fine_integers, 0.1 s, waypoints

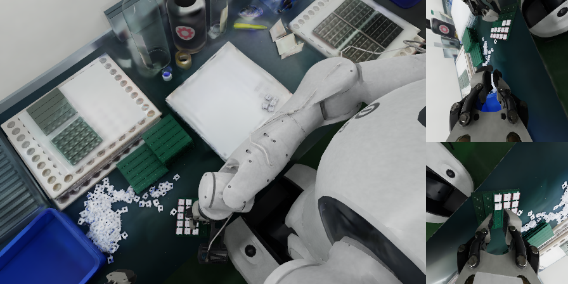R 194 282 42, 1 35 -94, 67 70 27, 20. L 205 487 129, 30 -76 -58, -65 28 -71, 0. Camera 158 261 819, 23 -20 -95, -66 -75 0
19375,28249,4223,-10621,-27805,-5094,1987,20506,48690,12885,11923,-24567,14140,0

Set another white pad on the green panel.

20361,26342,6984,-10669,-27764,-5211,1944,20494,48705,12869,11995,-24548,14200,28
